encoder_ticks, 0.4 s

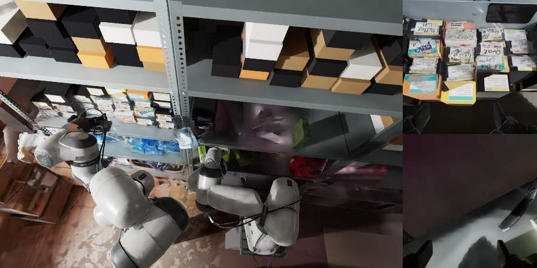R joints 81 98 -35 -100 66 206 54, 586 -94 124, 83 -19 -52, -38 -88 -29, 89. L joints 50 -58 -1 -168 -67 134 -92, 348 522 685, 85 0 -52, 0 100 0, 89. Camera -181 19 1520, 49 2 -87, 7 -100 2
2973,3168,1654,912,2800,4388,2663,89,2617,1393,2033,138,1289,3577,999,89

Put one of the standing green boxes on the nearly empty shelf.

2843,3130,1698,929,2586,4452,2709,89,2617,1393,2033,138,1289,3577,999,89
